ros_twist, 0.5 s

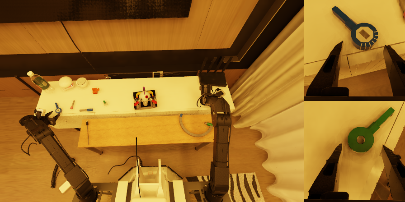R 495 -458 37, 30 -64 -71, -90 -43 1, 51. L 427 654 23, 84 -20 -50, -23 -97 0, 53. Camera 34 -14 982, 45 0 -89, -1 -100 0

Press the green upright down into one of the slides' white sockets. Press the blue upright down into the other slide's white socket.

right_twist: {linear: {x: 0.011, y: -0.025, z: -0.027}, angular: {x: 0.00, y: 0.00, z: 0.00}}
right_gripper: {position: 0.053}
left_twist: {linear: {x: 0.028, y: -0.007, z: -0.018}, angular: {x: 0.01, y: 0.02, z: 0.01}}
left_gripper: {position: 0.053}
